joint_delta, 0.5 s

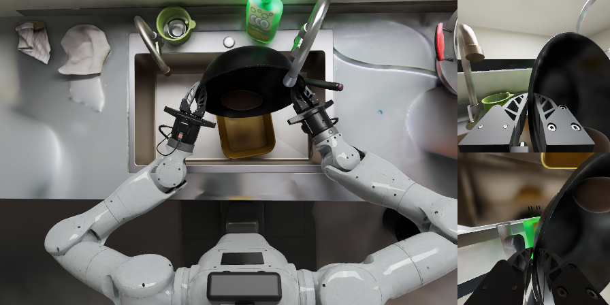R joints -17 -22 -30 -112 -94 36 15, 484 -159 259, 87 46 -17, -40 87 28, 6. L joints 71 -32 -28 -115 -36 -19 37, 476 117 308, 94 -34 9, -33 -94 -7, 7. Camera 286 3 1243, 1 4 -100, 0 -100 -4

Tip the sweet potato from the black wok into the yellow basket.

R472493490511435573525494 L521494511508575459531493
